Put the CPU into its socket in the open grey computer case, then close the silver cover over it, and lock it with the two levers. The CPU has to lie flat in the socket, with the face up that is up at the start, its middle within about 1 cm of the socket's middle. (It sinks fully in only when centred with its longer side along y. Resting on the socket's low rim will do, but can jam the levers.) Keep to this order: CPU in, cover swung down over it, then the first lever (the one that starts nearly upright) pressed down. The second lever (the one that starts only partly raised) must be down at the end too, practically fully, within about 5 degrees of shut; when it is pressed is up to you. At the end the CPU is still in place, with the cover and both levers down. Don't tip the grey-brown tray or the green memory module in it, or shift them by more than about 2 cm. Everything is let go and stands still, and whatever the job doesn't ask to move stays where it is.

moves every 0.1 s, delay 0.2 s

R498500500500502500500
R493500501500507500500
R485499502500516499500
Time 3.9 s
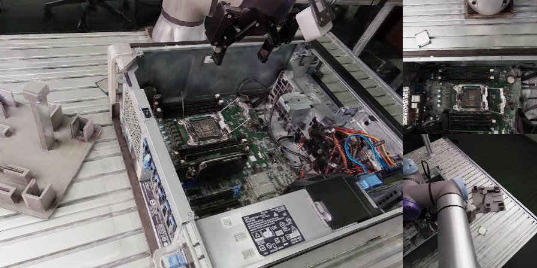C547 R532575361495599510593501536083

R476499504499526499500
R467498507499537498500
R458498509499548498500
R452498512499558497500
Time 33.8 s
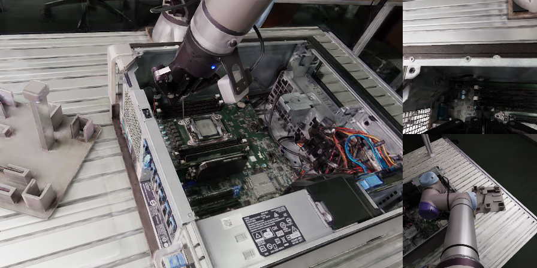C547 R507601361478596519590513541000

R520500510501501497500
R522500510501501496500
R523501510502501495500
R524501509502502494500
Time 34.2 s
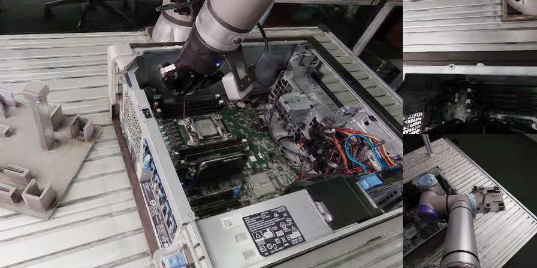C547 R510601363480596520591511541000

R521501508502502495500
R521503507502502494500
R520505507502502494500
R521507507502502494500
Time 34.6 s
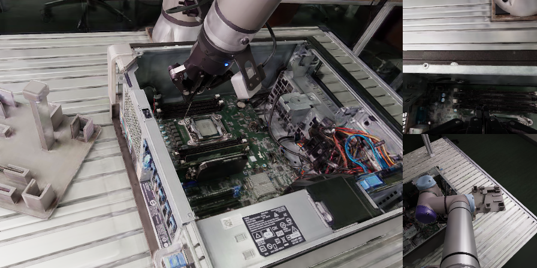C547 R515602365484596522592506540000

R519507506502501495500
R518511507502501496500
R517513507
R517515507
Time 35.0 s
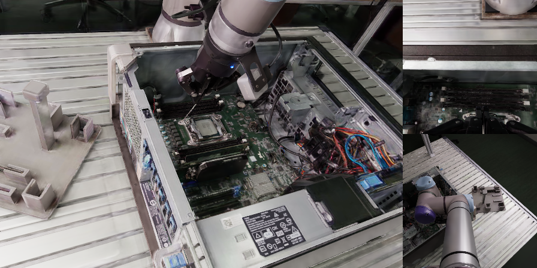C547 R520604367489597523592501539000

R515514506
R513516505
R514518506
R513519507
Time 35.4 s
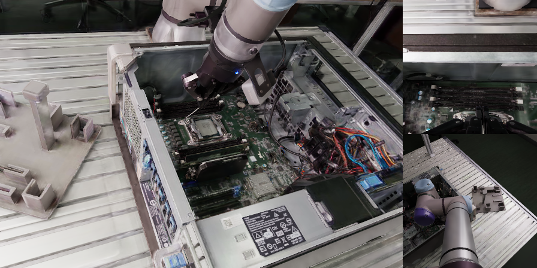C547 R523607367489597523592501538000

R500500500500500500500
R500500500
R498495500
R498494500
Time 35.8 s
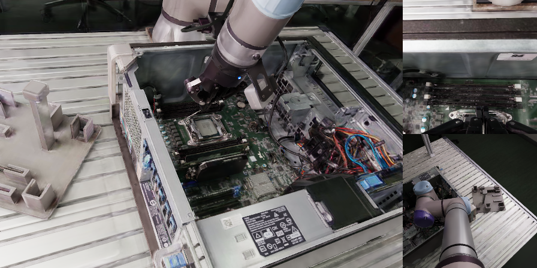C547 R524608367489597522592501538000

R498494499
R499495499
R499496499
R500497499
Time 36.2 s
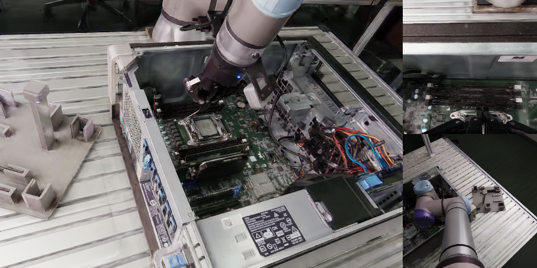C547 R523607367489597523592501538000

R500498500
hold
hold
hold
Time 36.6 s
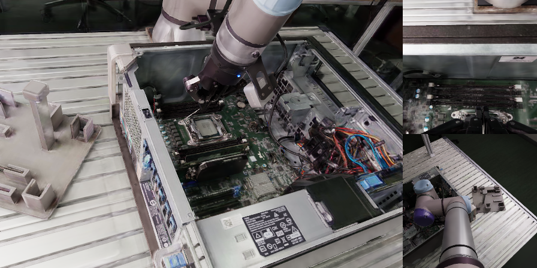C547 R523606367489597523592501538000

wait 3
R500490497
R501480495501500499500
R505478492
R508479490
R511483489
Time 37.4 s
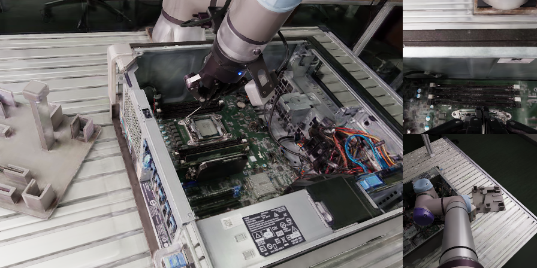C547 R524604366490597523592501538000

R513487490
R513490490
R513492491
R510494493
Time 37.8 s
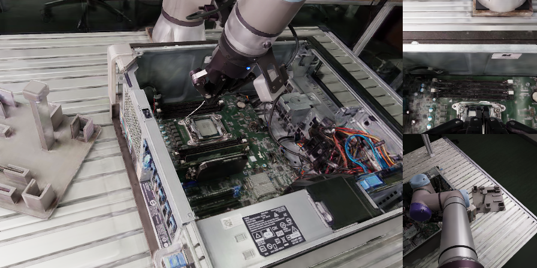C547 R526600364490597524592500538000

R509496493
R509497494
R508498494
R508498494
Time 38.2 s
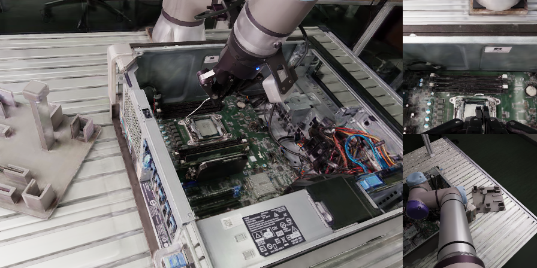C547 R529598362490597524592500538000

R508499494
R507499494
R507499494
R506499495
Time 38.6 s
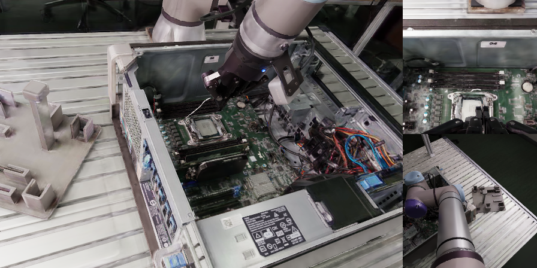C547 R531598361490597524592500538000

R506499496
R505499496
R504499496
R504499497
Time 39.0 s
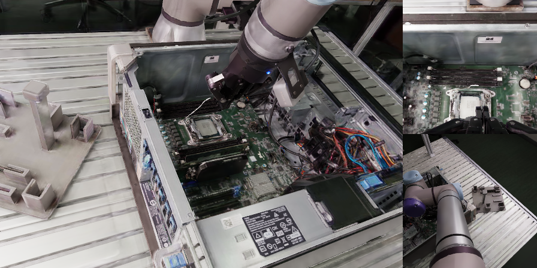C547 R532598359490597524592500538000

R503500497
R503500497
R503500497
R503500497
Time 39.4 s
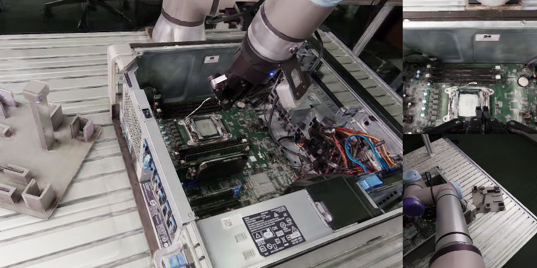C547 R533597359490597524592500538000

R504499497
R504499497
R504499497
R503500497
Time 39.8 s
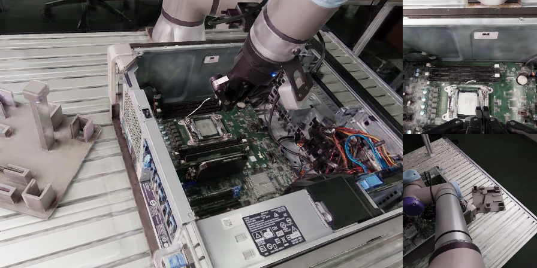C547 R534597358490597524592500538000

R503500497
R502500498
R501500498
hold
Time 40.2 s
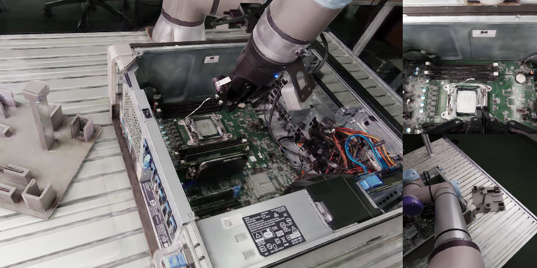C547 R535597358490597524592500538000

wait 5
R499501501
hold
R498502501
R498503501
R497503501
R497503500
R497503500
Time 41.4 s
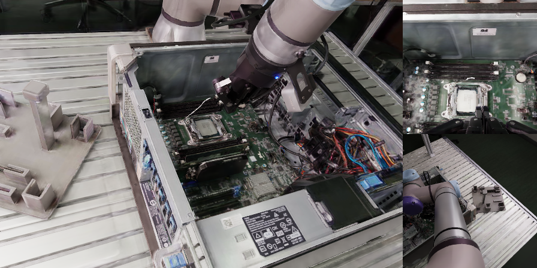C547 R534598357490597524592500538000

R497503500
R497504500
R497504500
R497504501
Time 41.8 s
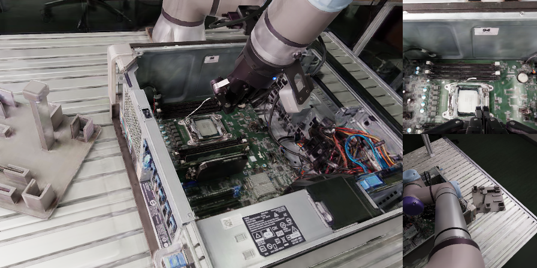C547 R534598357490597524592500538000

R497503501
R497503501
R497503501
R497503500
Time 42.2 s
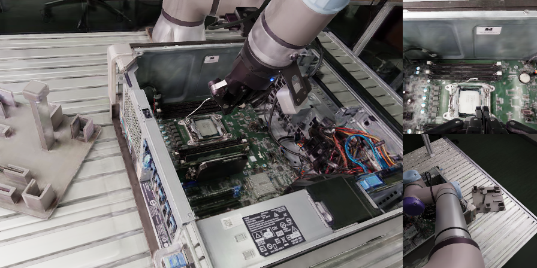C547 R533599357490597524592500538000

R497504500
R497504500
R497504500
R497504501
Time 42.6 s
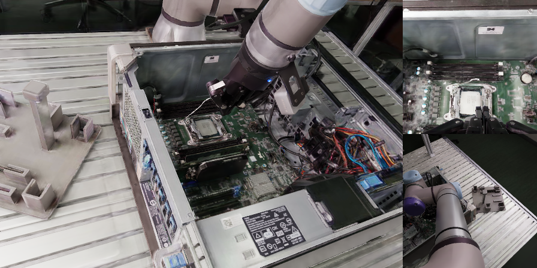C547 R532600357490597524592500538000

R497503501
R497503501
R497503500
R497503500
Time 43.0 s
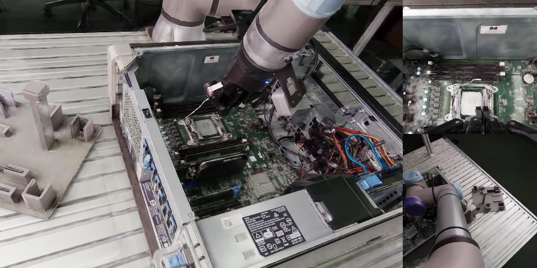C547 R532600357490597524592500538000

R497504500
R497504500
R497504501
R497503501
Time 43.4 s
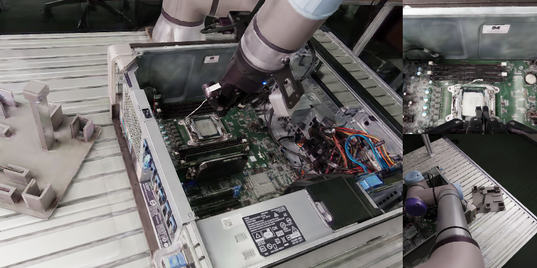C547 R531601357490597524592500538000

R497503501
R497503501
R497503500
R497504500
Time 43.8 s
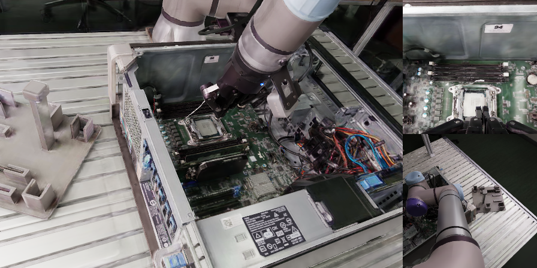C547 R530602357490597524592500538000

R497504500
R497504500
R497504501
R497503501
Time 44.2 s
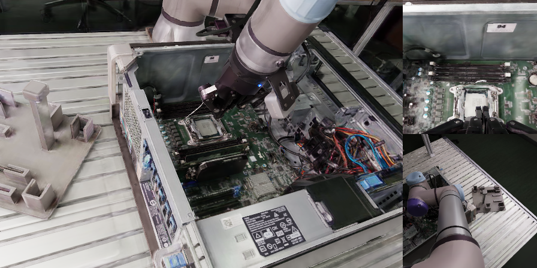C547 R529603357490597524592500538000

R497503501
R497503501
R497503500
R497504500
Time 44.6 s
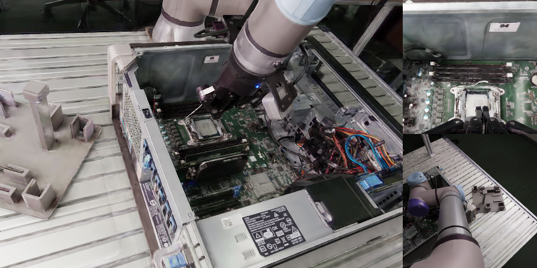C547 R529603357490597524592500538000

R497504500
R497504500
R497504501
R497503501
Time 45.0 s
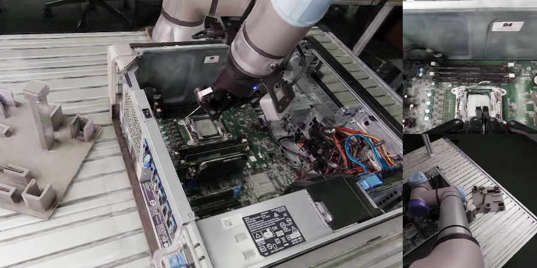C547 R528604357490597524592500538000

R497503501
R497503501
R497503501
R497503500
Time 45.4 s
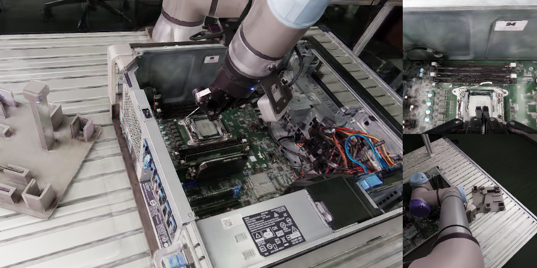C547 R527605357490597524592500538000

R497504500
R497504500
R497504501
R497504501
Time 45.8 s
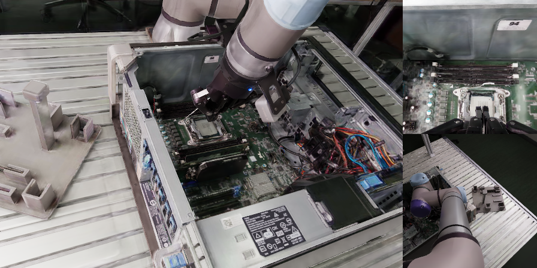C547 R527605357490597524592500538000

R497503501
R497503501
R497503501
R497503501
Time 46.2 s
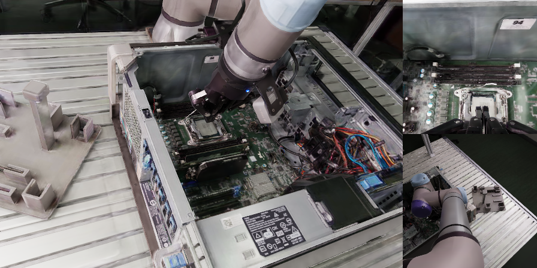C547 R526606358490597524592500538000

R497504500
R497504500
R497504500
R497503501
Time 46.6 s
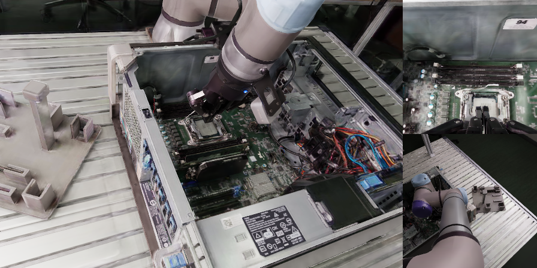C547 R525607358490597524592500538000

R497503501
R497503501
R497503501
R497504501
